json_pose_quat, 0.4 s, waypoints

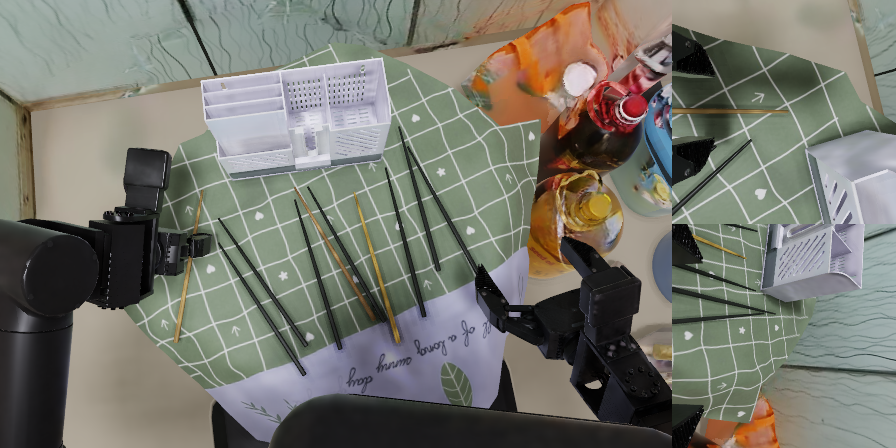R 269 -216 154, 80 15 -58, 16 -99 -2, 82. L 370 236 50, 27 -7 -96, -28 -96 0, 21. Camera 176 35 908, 21 -3 -98, -16 -99 0
{"right": {"position": [0.269, -0.216, 0.154], "rotation": [0.048, -0.885, -0.066, -0.458], "gripper": 0.082}, "left": {"position": [0.370, 0.236, 0.050], "rotation": [0.018, 0.980, -0.139, 0.140], "gripper": 0.021}}

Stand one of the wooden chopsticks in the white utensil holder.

{"left": {"position": [0.376, 0.231, 0.018], "rotation": [0.019, 0.980, -0.142, 0.140]}}
